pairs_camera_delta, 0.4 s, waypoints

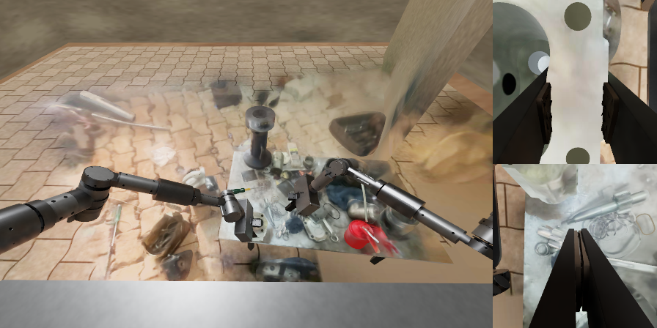R 188 194 873, -40 61 68, 8 -72 69, 0. L 33 302 885, 34 64 69, -5 74 -67, 24. Base. Camera 919, 0 -67 -74

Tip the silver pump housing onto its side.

R: position x=+0 y=+0 z=+0 rotation rx=+0.1 ry=-0.1 rz=-0.1 | L: position x=+2 y=+2 z=-2 rotation rx=+0.0 ry=+0.4 rz=+0.2 grip=+26 | base forward=+0 left=+0 turn_left=+0.0
